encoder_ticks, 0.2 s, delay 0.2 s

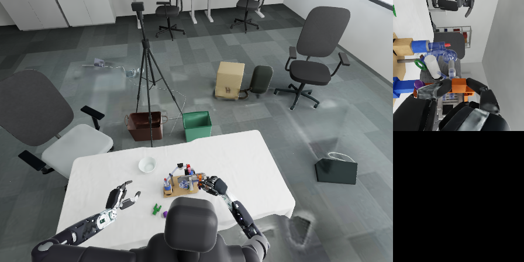R joints -29 -33 24 -92 55 -33 -32, 364 -72 206, 40 92 5, 2 -6 100, 21, tips 17 19 127, 21 71 146, 6 38 86, -11 34 83, -29 33 81. L joints -24 85 -52 -114 24 -6 50, 346 270 245, 72 -58 -39, 69 54 48, 55, tips -35 -3 127, -37 80 145, -11 34 84, 6 36 82, 22 39 80. Camera -67 -34 1186, 63 -3 -78, -5 -100 0
1714,1675,2316,998,2670,1674,1679,21,17,19,127,21,71,146,6,38,86,-11,34,83,-29,33,81,1771,3019,1454,754,2321,1979,2622,55,-35,-3,127,-37,80,145,-11,34,84,6,36,82,22,39,80

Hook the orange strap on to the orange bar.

1708,1677,2316,1003,2676,1674,1676,0,17,19,127,21,70,146,6,38,86,-11,34,83,-29,33,81,1771,3019,1454,754,2321,1979,2622,59,-35,-2,127,-37,80,145,-11,34,84,6,36,82,22,39,80
